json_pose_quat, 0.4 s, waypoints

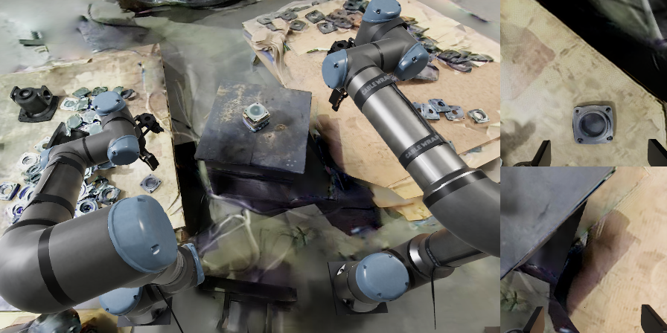R 513 -319 307, 0 0 -100, 57 -82 0, 87. L 428 358 130, 0 0 -100, -64 -77 0, 87. Camera -102 12 1011, 49 -2 -87, -5 -100 0
{"right": {"position": [0.513, -0.319, 0.307], "rotation": [0.002, -0.954, -0.301, 0.001], "gripper": 0.087}, "left": {"position": [0.428, 0.358, 0.130], "rotation": [0.001, -0.940, 0.342, 0.000], "gripper": 0.087}}

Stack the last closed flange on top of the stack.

{"right": {"rotation": [0.001, -0.954, -0.301, 0.001], "gripper": 0.088}, "left": {"position": [0.408, 0.374, 0.116], "rotation": [0.001, -0.942, 0.335, 0.000], "gripper": 0.088}}
